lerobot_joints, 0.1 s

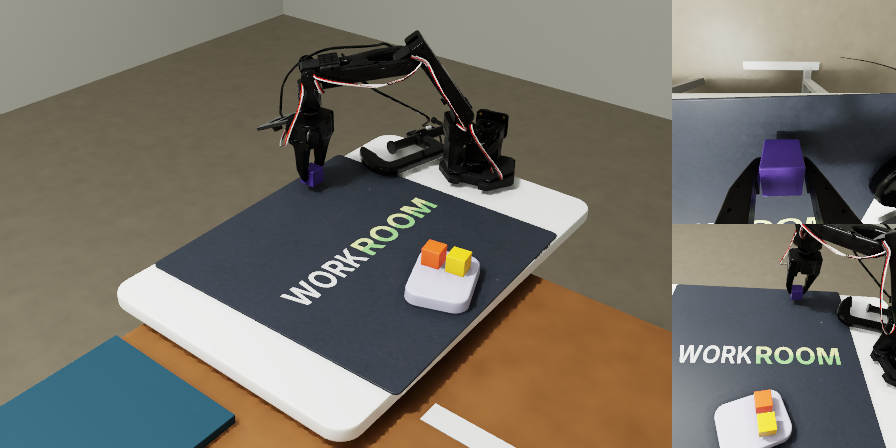R joints 58 36 -29 85 48, 138 -212 35, -2 3 -100, -97 22 3, 24. Camera 1054 290 606, -75 -38 -54, -45 89 0
{"j1.pos": 57.8, "j2.pos": 35.7, "j3.pos": -29.0, "j4.pos": 85.1, "j5.pos": 47.6, "grip.pos": 20}

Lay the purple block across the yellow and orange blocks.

{"j1.pos": 57.9, "j2.pos": 33.6, "j3.pos": -29.0, "j4.pos": 85.2, "j5.pos": 47.7, "grip.pos": 0}
